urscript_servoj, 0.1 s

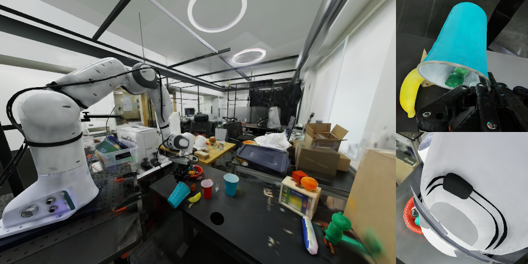R joints 22 50 -13 -116 3 140 -22, 436 24 72, -39 -22 -89, -49 87 1, 8. Camera 175 -564 559, 57 80 -21, 81 -58 -1
servoj([0.3804, 0.8732, -0.2317, -2.0289, 0.0473, 2.4499, -0.3838])
rq_move(233)

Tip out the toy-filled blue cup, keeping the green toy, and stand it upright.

servoj([0.4864, 0.6738, -0.2891, -2.3064, 0.0983, 2.6722, -0.2010])
rq_move(255)
